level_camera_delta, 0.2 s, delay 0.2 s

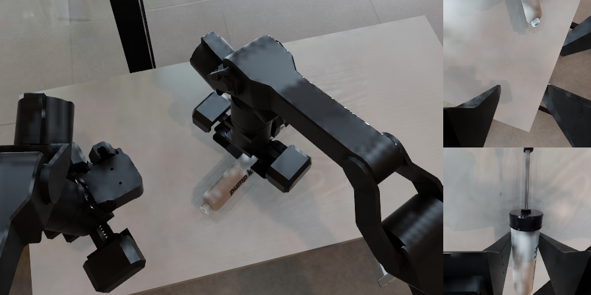R 42 714 341, 2 100 -3, 74 -3 -67, 30. L -148 631 213, 21 96 19, 55 5 -84, 66. Camera 759, 0 89 46, 100 0 0

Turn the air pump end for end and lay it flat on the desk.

R543488524500410502489 L500500500500500500501
